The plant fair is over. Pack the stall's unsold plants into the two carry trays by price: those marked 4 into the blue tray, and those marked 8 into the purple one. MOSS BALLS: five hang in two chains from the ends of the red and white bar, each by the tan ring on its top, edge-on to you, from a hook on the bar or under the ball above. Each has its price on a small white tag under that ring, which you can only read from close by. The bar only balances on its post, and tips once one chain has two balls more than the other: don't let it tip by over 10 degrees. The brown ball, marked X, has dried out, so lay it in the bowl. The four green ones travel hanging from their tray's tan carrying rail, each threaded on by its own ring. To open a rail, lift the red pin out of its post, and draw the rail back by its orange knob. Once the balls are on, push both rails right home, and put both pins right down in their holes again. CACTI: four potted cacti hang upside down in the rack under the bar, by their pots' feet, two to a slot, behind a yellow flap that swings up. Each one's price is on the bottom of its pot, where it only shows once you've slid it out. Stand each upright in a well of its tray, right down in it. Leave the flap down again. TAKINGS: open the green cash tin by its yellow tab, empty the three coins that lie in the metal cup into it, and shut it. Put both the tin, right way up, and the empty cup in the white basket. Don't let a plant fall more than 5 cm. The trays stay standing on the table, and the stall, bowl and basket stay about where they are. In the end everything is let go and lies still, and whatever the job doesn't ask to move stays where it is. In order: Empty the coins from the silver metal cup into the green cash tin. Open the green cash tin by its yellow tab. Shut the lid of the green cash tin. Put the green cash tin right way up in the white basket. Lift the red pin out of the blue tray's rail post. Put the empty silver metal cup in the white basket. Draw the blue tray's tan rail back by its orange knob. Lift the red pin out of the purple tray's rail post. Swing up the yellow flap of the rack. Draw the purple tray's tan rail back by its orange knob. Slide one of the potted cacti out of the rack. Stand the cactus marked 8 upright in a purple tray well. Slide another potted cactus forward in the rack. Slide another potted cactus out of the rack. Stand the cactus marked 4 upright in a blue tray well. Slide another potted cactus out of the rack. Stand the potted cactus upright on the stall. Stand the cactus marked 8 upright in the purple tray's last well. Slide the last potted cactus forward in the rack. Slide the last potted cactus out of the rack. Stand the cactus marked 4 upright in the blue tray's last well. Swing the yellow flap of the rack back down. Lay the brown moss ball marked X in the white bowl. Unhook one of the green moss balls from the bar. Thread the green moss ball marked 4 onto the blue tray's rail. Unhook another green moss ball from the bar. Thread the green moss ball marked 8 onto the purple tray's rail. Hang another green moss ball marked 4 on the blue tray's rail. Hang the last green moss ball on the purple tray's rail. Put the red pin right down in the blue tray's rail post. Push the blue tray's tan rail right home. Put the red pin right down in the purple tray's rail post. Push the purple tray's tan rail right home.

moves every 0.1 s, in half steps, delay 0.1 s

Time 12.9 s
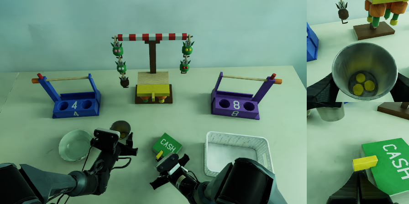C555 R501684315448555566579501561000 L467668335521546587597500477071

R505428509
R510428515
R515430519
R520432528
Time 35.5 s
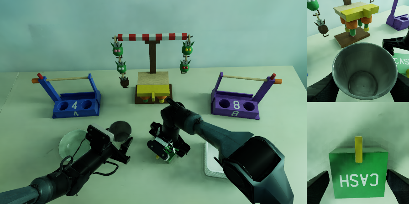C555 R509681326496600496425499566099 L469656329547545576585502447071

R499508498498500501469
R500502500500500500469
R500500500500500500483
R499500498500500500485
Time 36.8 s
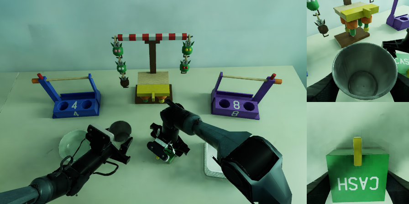C555 R509683326496600496424499566084 L469656329547545576585502447071

R510442493502514499490
R513424491503520501490
R525412487504532503490
R531408486507542505490
R540414486509550504490
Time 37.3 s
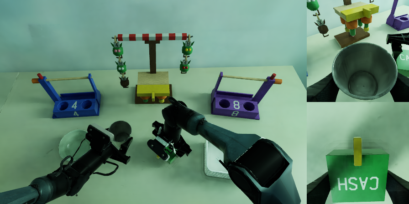C555 R511676324496600496431500573084 L469656329547545576585502447071

R543418484509554504490
R544420485510554506490
R544420485511552508490
R540426490511548508490 L529504496502508499490
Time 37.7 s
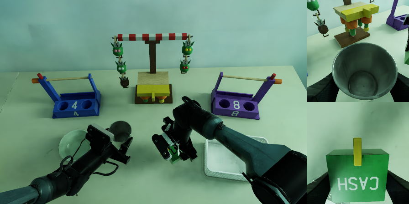C555 R516666320493600500453496588084 L469656329547545576585502447071

R538432491511544508490 L560506493502516499490
R533440494511538508490 L573506493504520498490
R533446494511538508490 L579506494504520498490
R534448496511538508490 L582508492505520497490
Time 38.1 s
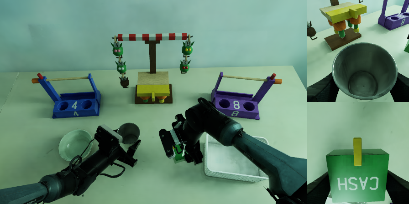C555 R521659318491599505474492596084 L478658327553545572580501440071

R533450498510536506490 L579508492505520497490
R534452500510536506490 L578516493504518498490
R537456501510538506490 L578524493502518499490
R536460499508536507490 L573526493502516499490
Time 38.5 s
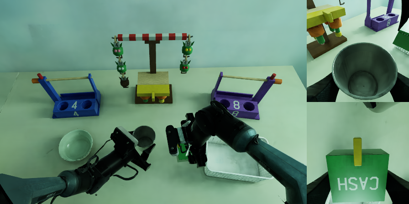C555 R526654317490599509492490599084 L491660325561543566573502431071

R538462500508538507490 L562540494500514500490
R541464501507542505490 L558552494498512501490
R537466501507538505490 L546552496498510501490
R542470502506540506490 L533546498498508501490
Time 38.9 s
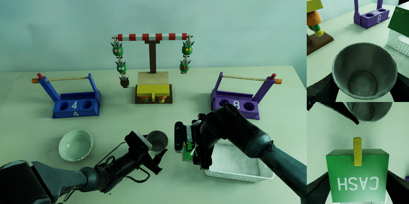C555 R531652315490599511511490599084 L501668324566545561567502426071

R548474501506546506490 L522538499
R553478501503552505490 L513538500
R556480502503554505490 L511538499
R556484504502552504490 L507524501
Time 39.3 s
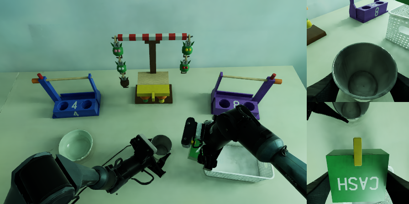C555 R538652314491599512534492594084 L504676324566546559566502425071

R556486504502552504490 L507510501
R556488504502552504490 L504506498
R556490504501554502490 L504506498
R555490505503554501490 L503506496
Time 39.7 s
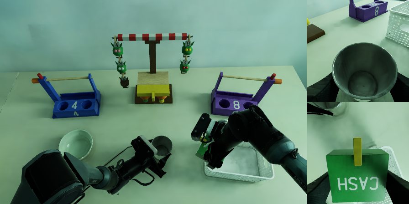C555 R546653314493599510559495581084 L505678324567544559566501425071

R555490505503554501490 L503506496
R556490504503552501490 L501506497498502501530
R555490505503552501490 L501504497498502501530
R555490505503552501490 L501504497501500502521
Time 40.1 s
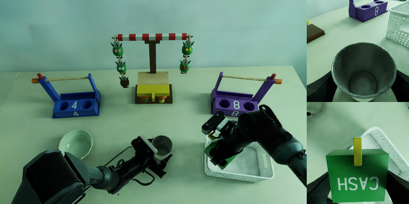C555 R554655313496600508579498562084 L505678324567544559565501424088

R555490505503554501490
R556490504503554501490
R556492502503552501490 L497498504
R554492503502552499490 L497498504
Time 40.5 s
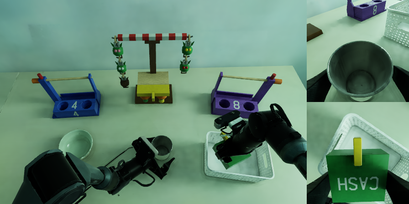C555 R562656313498600506593500537084 L505678323568545558565501424099

R554492503502552499490 L497498504
R539490504504536498490
R538492503504534498490
R536494504504532498490
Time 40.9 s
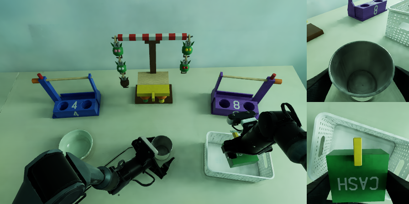C555 R569657313499600505599501514084 L505678324567545559565502424099

R538494503502534499490
R528492506503524496490
R526492506503520496490
R525492505503520496490
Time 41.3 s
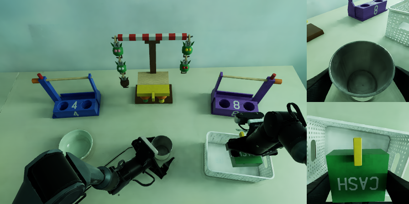C555 R573658312499600504600501501084 L505678324567545559565502424099

R528492506504524498490
R528492506504524498490
R528492506503524496490
R523492506503518496490
